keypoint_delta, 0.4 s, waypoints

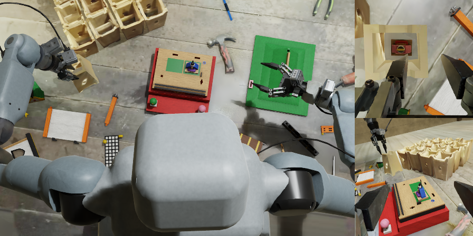R 276 1248 365, -90 19 40, 42 9 90, 80. L -383 1373 403, 28 96 4, 43 -9 -90, 41. Camera 1544, 0 99 17, 100 0 0

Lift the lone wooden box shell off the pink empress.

R500500500502500504498500496 L506522501498501505502500497
